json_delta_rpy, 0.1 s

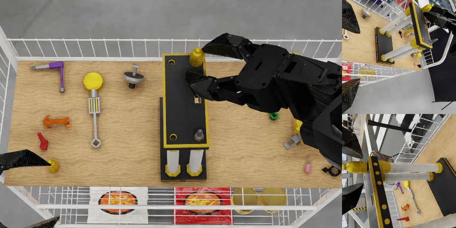R 621 -8 248, 47 70 -54, -83 56 1, 46. L 425 211 188, 32 -77 -55, -94 -18 -30, 78. Camera 238 30 1025, 35 0 -94, 1 -100 0

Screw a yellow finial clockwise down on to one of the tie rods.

{"right": {"position": {"x": -0.2, "y": -0.2, "z": 0.4}, "rotation": {"roll": -1.0, "pitch": 0.7, "yaw": 3.0}, "grip": 0.48}}
